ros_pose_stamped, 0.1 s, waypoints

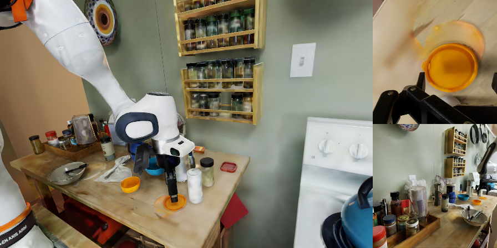R 365 -244 38, -1 0 -100, 75 67 0, 87. Camera -53 -612 467, 78 54 -32, 54 -84 -9
pose: {position: {x: 0.3650, y: -0.2438, z: 0.0385}, orientation: {x: -0.408, y: -0.913, z: 0.001, w: 0.003}}
gripper: {position: 0.0869}

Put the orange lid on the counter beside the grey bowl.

pose: {position: {x: 0.3644, y: -0.2488, z: 0.0242}, orientation: {x: -0.158, y: -0.987, z: -0.001, w: 0.001}}
